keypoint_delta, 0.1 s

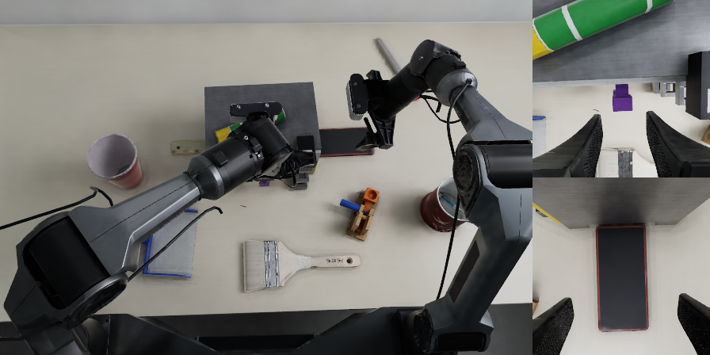R 208 768 418, -35 93 -2, -6 0 100, 94. L 11 696 289, 3 97 26, 100 -5 7, 40. Camera 848, 2 93 36, 100 -2 0

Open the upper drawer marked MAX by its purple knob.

R492523498500500496499500505 L500525505495499501504499502
